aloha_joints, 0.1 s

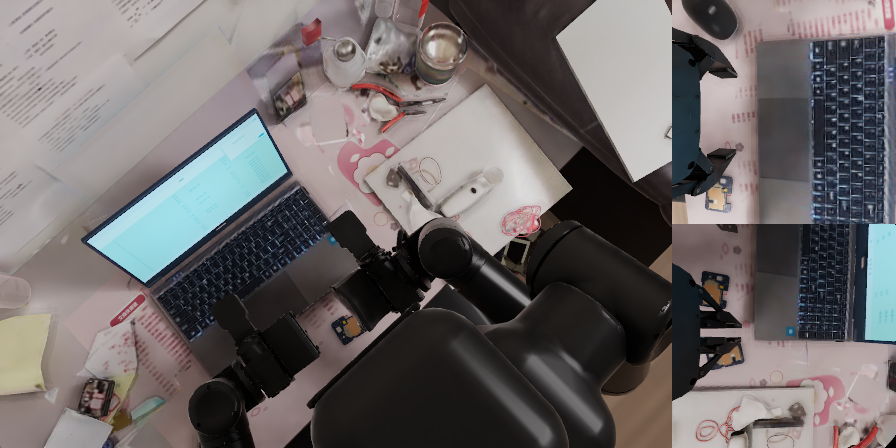R joints 30 -2 6 -125 -71 78 -73, 197 -122 47, 16 -1 -99, -9 -100 -1, 13. L joints 11 19 -23 -107 97 70 84, 214 106 18, 4 -1 -100, -13 -99 1, 103. Camera 164 0 1205, 13 -12 -98, -70 -72 0
[0.200, 0.331, -0.408, -1.872, 1.689, 1.219, 1.471, 0.99, 0.526, -0.028, 0.109, -2.187, -1.240, 1.360, -1.270, 0.13]

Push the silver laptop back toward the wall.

[0.194, 0.304, -0.416, -1.849, 1.680, 1.197, 1.490, 1.00, 0.509, -0.011, 0.110, -2.153, -1.265, 1.372, -1.307, 0.12]
